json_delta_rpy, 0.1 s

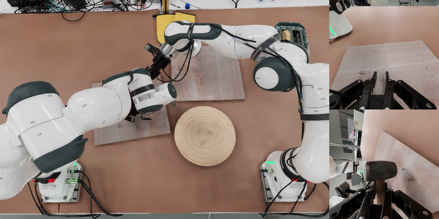R 400 124 111, -57 65 -51, 39 -34 -86, 25. L 264 240 43, -1 74 -68, 100 1 -1, 27. Camera -97 -4 1034, 36 3 -93, -1 -100 -3

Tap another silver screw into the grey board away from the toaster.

{"right": {"grip": 0.00}, "left": {"position": {"x": -0.2, "y": -0.1, "z": -1.9}, "rotation": {"roll": 0.1, "pitch": 0.1, "yaw": -0.1}, "grip": 0.20}}
